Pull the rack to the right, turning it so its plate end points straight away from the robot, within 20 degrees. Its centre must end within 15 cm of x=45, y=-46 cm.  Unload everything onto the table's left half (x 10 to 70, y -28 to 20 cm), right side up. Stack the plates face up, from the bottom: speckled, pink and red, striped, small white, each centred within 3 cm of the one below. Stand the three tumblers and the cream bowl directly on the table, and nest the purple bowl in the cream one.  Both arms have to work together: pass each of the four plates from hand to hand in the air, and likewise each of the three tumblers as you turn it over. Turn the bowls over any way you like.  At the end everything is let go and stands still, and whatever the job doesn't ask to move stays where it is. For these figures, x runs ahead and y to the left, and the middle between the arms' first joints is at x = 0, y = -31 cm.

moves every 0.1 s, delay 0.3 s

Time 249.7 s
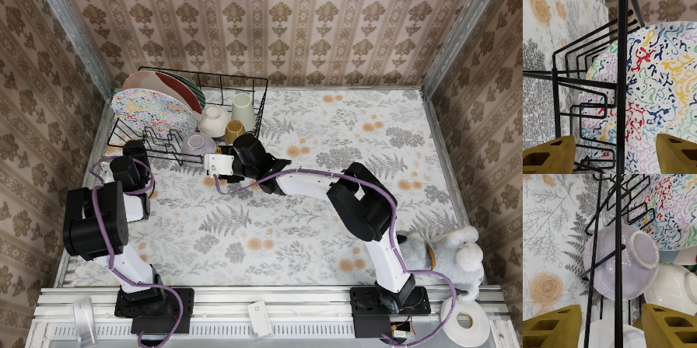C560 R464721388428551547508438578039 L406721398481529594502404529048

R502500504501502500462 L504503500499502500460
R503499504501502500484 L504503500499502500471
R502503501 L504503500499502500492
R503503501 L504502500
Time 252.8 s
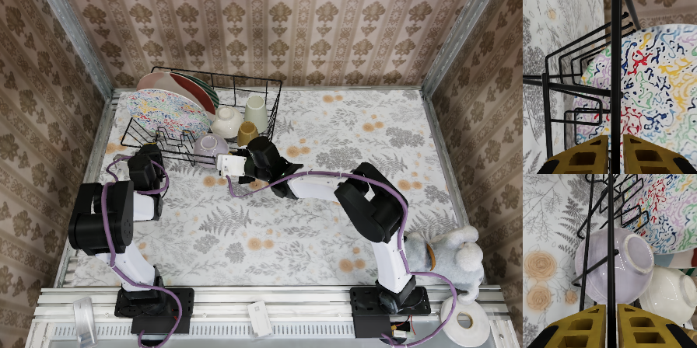C560 R473721389428547551512436576005 L416721399482527595503404528004

R537500486497499499496 L533500487498499501496
R537500485497499499496 L533500487
R536500485497500499496 L533500488498500502496
R537500485497500499496 L533500489498501502496
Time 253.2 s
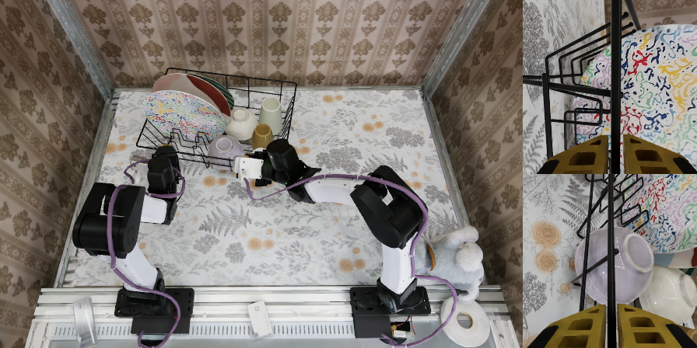C560 R486721387429548552513436576005 L429721398482527595503404528004

R536500485497500499496 L533500490498502502496
R537500485497501499496 L534500491498502502496
R537501484497502499496 L536499493498503502496
R538501484497504499496 L537499495498504502496
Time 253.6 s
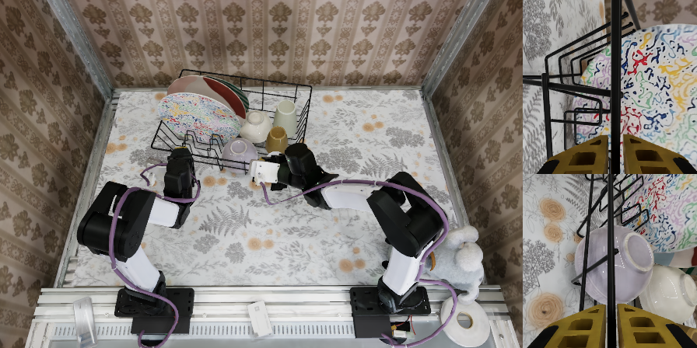C560 R497721384431548554514436575005 L441721396485527595504404527004

R538501484497505499496 L538499497498505502496
R538501484497506499496 L539499499498506502496
R537502484497508499496 L540498500499508502495
R537502483497510499496 L540498501499509502496
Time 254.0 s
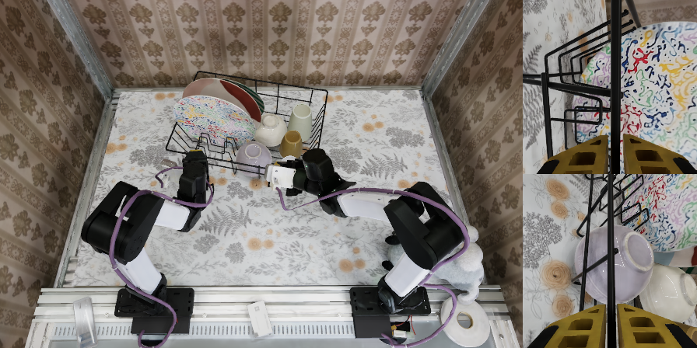C560 R508721380433548556516436575005 L452721394489527596505404528004

R536502482497512498496 L541498502499511502496
R536503482497514498496 L542498503499513502496
R534503482497517498496 L543498505499516501496
R532503481498519498496 L543498507499518501496
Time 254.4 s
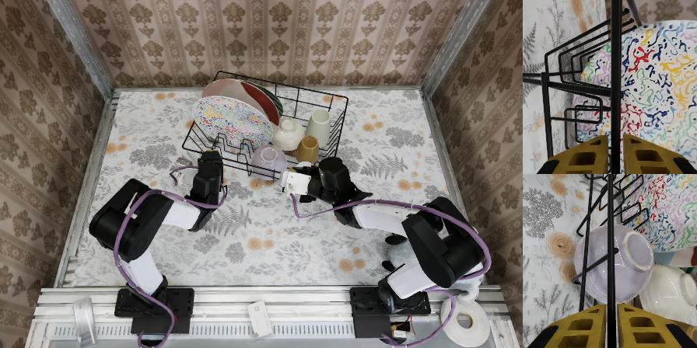C560 R518721376438548561522436573005 L464721394498527596507404527004

R528503482498522498496 L541498509499520502496
R525503483498523498496 L539498509500521502496
R520503485498523499496 L536498510500521502496
R516503486498523499496 L534499511499522501496
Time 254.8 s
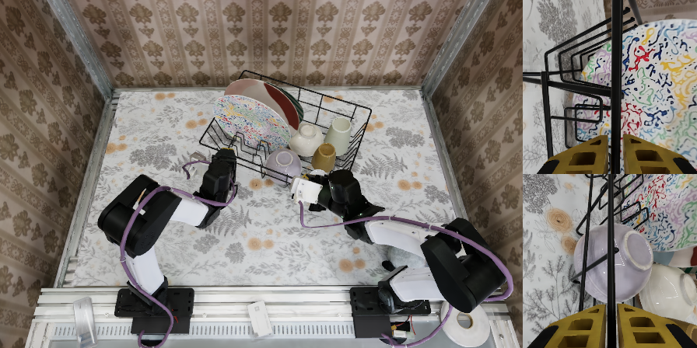C560 R526721371445549568530435570005 L474721395510528596509404527004

R512503488498523500496 L532499512499523501496
R510503488498523500496 L531499512499523501496
R506503490498523500496 L529500512499523501496
R503504491497522500496 L527500512499523501496
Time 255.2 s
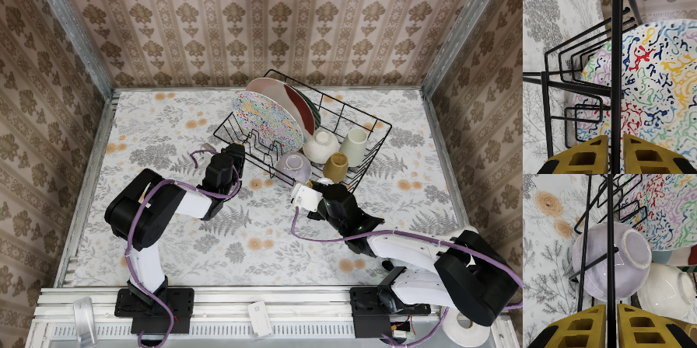C560 R530721366462548579542434562005 L483721400528528592514404525004

R499504494497522500496 L526501512499523501496
R497505494497521500496 L525502511498523501496
R495504495497521500496 L524502511498523501496
R494505495497520500496 L523503511498522502496
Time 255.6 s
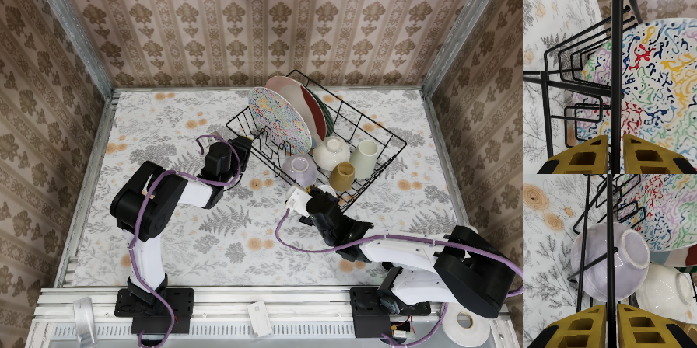C560 R530721363477547585553432552005 L490721405546528585519404521004

R494505496497520499496 L523503510498522501496
R493505496497519499496 L523503510497522501496
R491506497497519499496 L523504509497522501496
R491506498497519499496 L523504508497522501496
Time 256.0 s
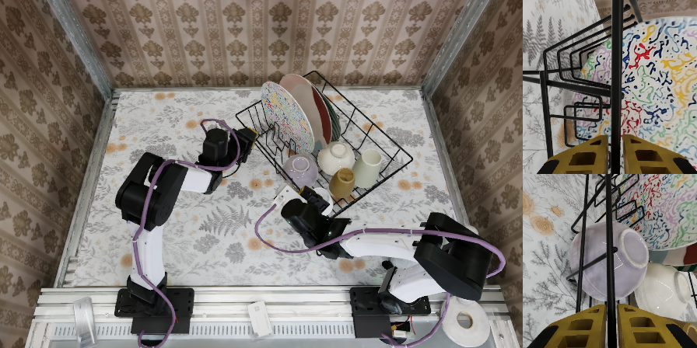C560 R526721364494547588561432541005 L494721411561527575522404518004

R490506498497518500496 L522504508497521501496
R489506499496517501496 L522504507497521501496
R488505499497516503496 L521504506497519501496
R488505499497514504496 L518503504497517501496
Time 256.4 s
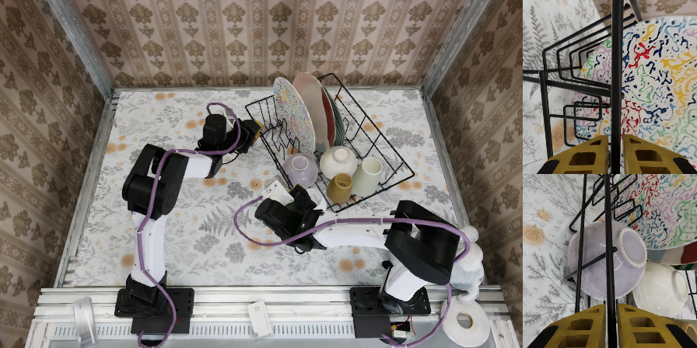C560 R522721365511546588566430528005 L499721418573527563524404514004

R491506496497510504496 L514503499497513502496
R492506496497508505496 L512503497498510502496
R491506496497507506496 L511503497498509501496
R489505498498507506496 L511502499499509501496
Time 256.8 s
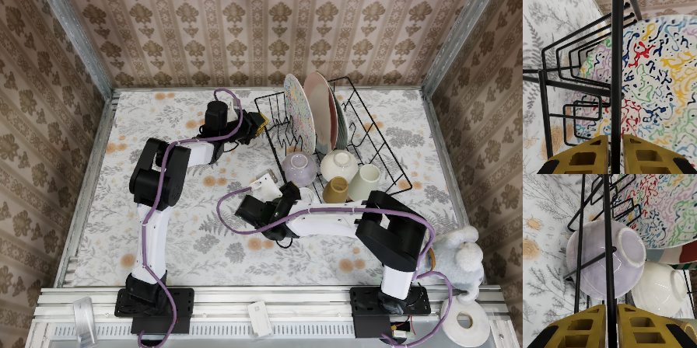C560 R518721368524546586569430518005 L502721423581527552526404510004

R491505497498505506496 L509502498499507501496
R489505498498504508496 L508501498499506501496
R488505498499504509496 L508500499500505501496
R485505499499505510496 L508500501501505501496
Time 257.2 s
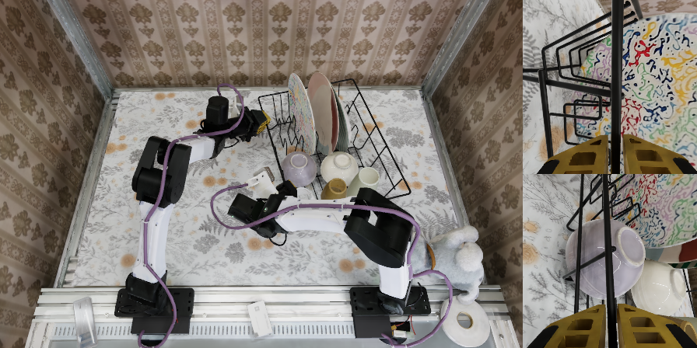C560 R516721368530546584570430513005 L504721424585528545527404509004

R486505499499504510496 L507500500501504500496
R488506498499503509496 L506500499
R489506497499502509496 L505500499
R489505498499502509496 L505500499
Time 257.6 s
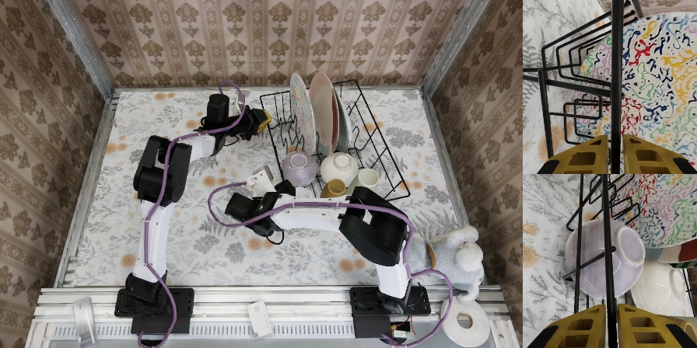C560 R516721369532546583570430511005 L505721425586528543527404508004

R489505498499502509496 L505500499
R488505498499502509496 L505500499
R489505497499502509496 L505500499
R490505498499501508496 L504500498
R490505498499501508496 L503500498
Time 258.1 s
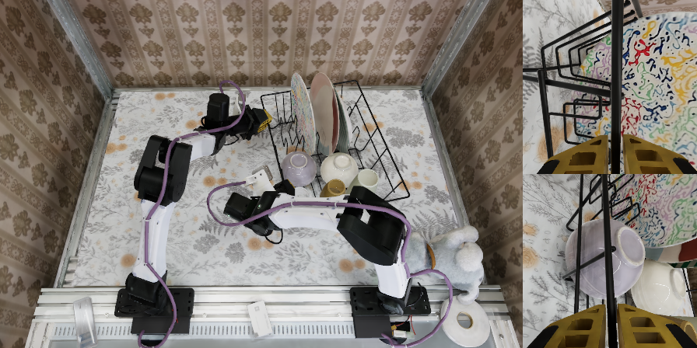C560 R516721369533546582570430511005 L505721425587527542527404508004

R490504498499501508496 L503500498
R490504498499501508496 L503500498
R491504498499500508496 L503500499
R490504498499500508496 L503500499
